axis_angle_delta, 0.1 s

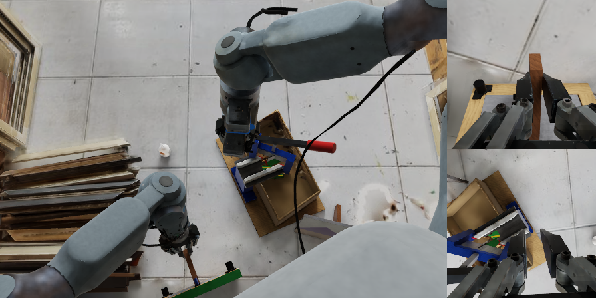R 402 -177 246, -17 12 -98, 57 82 0, 18. L 291 26 65, -25 4 -97, -14 -99 0, 12. Camera 105 27 1190, 32 -18 -93, -50 -87 0

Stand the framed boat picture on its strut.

right position: 0.0 0.0 0.0; rotation: 0.30 -0.71 -0.64 0.1
left position: 1.2 -0.1 -1.6; rotation: 0.27 -0.40 0.88 0.3; gripper: 0.7
